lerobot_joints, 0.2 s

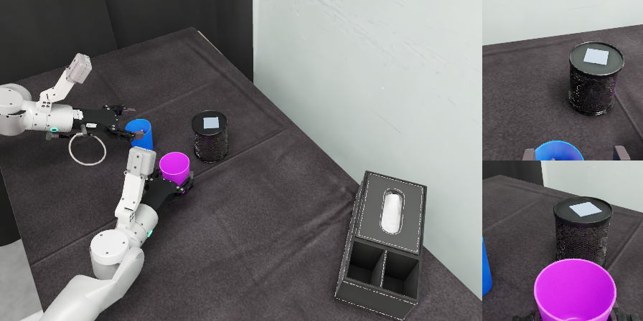R joints 9 17 -42 -91 18 10 -1, 479 75 72, 73 64 -25, 65 -76 -1, 57. L joints 15 35 10 -122 -36 30 17, 448 224 114, 89 -13 -44, -15 -99 -1, 72. Camera 311 -484 773, 33 56 -76, 86 -51 0
{"right_j1.pos": 9.4, "right_j2.pos": 16.6, "right_j3.pos": -41.6, "right_j4.pos": -90.8, "right_j5.pos": 18.4, "right_j6.pos": 9.9, "right_j7.pos": -1.3, "right_grip.pos": 79, "left_j1.pos": 15.2, "left_j2.pos": 35.2, "left_j3.pos": 10.1, "left_j4.pos": -122.2, "left_j5.pos": -36.3, "left_j6.pos": 29.9, "left_j7.pos": 16.6, "left_grip.pos": 100}

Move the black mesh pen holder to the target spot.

{"right_j1.pos": 7.7, "right_j2.pos": 24.2, "right_j3.pos": -36.2, "right_j4.pos": -100.5, "right_j5.pos": 23.0, "right_j6.pos": 14.4, "right_j7.pos": 1.4, "right_grip.pos": 56, "left_j1.pos": 2.4, "left_j2.pos": 23.5, "left_j3.pos": 20.3, "left_j4.pos": -116.6, "left_j5.pos": -32.6, "left_j6.pos": 36.3, "left_j7.pos": 27.2, "left_grip.pos": 100}
